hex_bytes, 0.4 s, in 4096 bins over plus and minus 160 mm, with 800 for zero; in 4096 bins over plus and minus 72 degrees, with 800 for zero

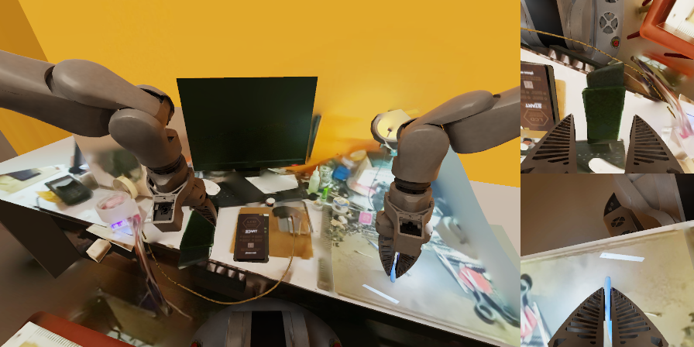R 330 484 302, 13 98 -13, -88 18 45, 9. L -176 423 401, -2 95 31, -100 0 -7, 99. Base. Camera 508, 0 55 84, 100 0 0

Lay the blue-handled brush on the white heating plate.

80D7F273A80380C803F868008008008008008002B7800800800
